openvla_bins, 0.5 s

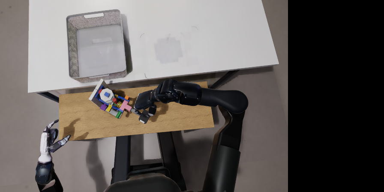R 2 91 912, -6 89 44, -94 -21 29, 0, tips -53 97 156, -57 123 167, -48 91 112, -66 101 104, -85 106 97. L -340 139 871, 83 -55 4, -54 -83 -16, 69, tips -5 80 163, -6 166 169, 13 109 112, 26 107 111, 47 108 113. Camera 1061, -1 -22 -97

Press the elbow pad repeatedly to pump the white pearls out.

133 136 155 128 128 128 0 128 128 128 128 128 128 128 128 128 128 128 128 128 128 128 128 128 128 128 128 128 196 128 128 128 128 128 128 128 128 128 128 128 128 128 128 128
